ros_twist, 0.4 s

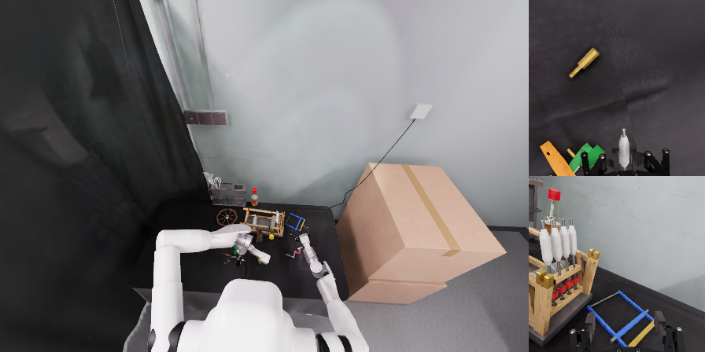R 587 -223 86, 94 31 -12, 33 -90 30, 71. L 394 103 55, 2 8 -100, -97 24 0, 12. Camera -54 -29 1213, 69 3 -73, 7 -100 3

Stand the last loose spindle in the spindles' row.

right_twist: {linear: {x: 0.000, y: 0.000, z: 0.000}, angular: {x: 0.00, y: 0.00, z: 0.00}}
right_gripper: {position: 0.071}
left_twist: {linear: {x: 0.005, y: -0.041, z: 0.060}, angular: {x: -0.31, y: -0.10, z: 0.22}}
left_gripper: {position: 0.000}
